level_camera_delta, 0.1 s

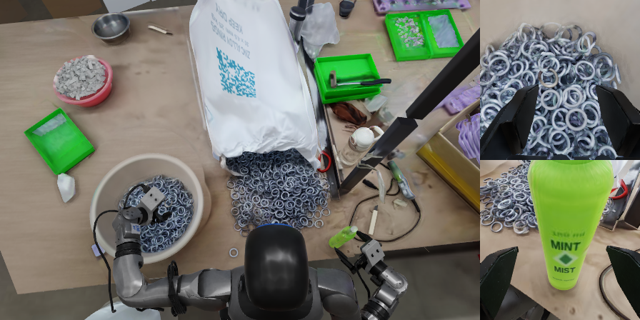R 311 978 137, -55 41 73, 80 1 60, 81. L -263 966 244, 39 82 42, 74 0 -68, 53. Camera 1084, -2 92 39, 100 2 0

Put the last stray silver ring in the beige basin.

R523492470502500501501 L564461501504515496501
